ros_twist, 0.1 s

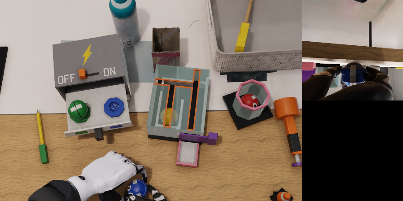R 326 82 13, 85 17 -50, -21 98 -3, 45, tips -17 89 169, -16 154 178, -33 104 137, -39 104 115, -53 104 115. L 324 89 34, -44 -56 -70, 76 -65 4, 43, tips 42 103 149, 42 169 146, 50 117 106, 63 116 91, 86 113 82. Camera 192 -1 876, 38 6 -92, 2 -100 -6

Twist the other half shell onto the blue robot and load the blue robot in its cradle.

right_twist: {linear: {x: 0.004, y: -0.001, z: -0.006}, angular: {x: -0.02, y: -0.01, z: 0.02}}
right_gripper: {position: 0.028}
right_thumb: {thumb_x: 0.000, thumb_y: 0.000, thumb_z: 0.000}
right_index: {index_x: 0.000, index_y: 0.000, index_z: 0.000}
right_middle: {middle_x: 0.000, middle_y: 0.000, middle_z: 0.000}
right_ring: {ring_x: 0.000, ring_y: 0.000, ring_z: 0.000}
right_little: {little_x: 0.000, little_y: 0.000, little_z: 0.000}
left_twist: {linear: {x: 0.013, y: -0.008, z: 0.022}, angular: {x: 0.00, y: 0.00, z: 0.00}}
left_gripper: {position: 0.028}
left_thumb: {thumb_x: 0.000, thumb_y: 0.000, thumb_z: 0.000}
left_index: {index_x: 0.000, index_y: 0.000, index_z: 0.000}
left_middle: {middle_x: 0.000, middle_y: 0.000, middle_z: 0.000}
left_ring: {ring_x: 0.000, ring_y: 0.000, ring_z: 0.000}
left_little: {little_x: 0.000, little_y: 0.000, little_z: 0.000}
